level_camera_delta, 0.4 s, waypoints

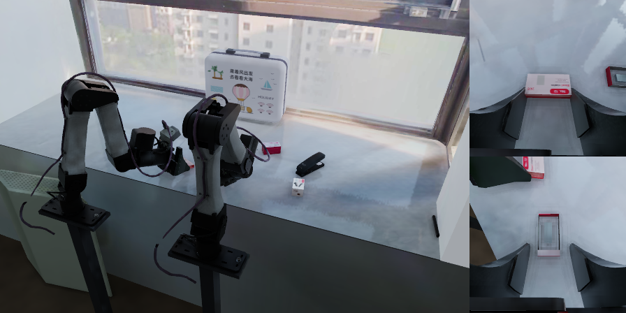R -60 775 1041, -53 51 68, 79 1 62, 64. L -192 772 1138, 70 31 64, 68 0 -74, 67. Camera 794, 0 55 84, 100 0 0

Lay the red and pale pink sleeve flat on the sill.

R500500500500500500501 L501496501501500499498
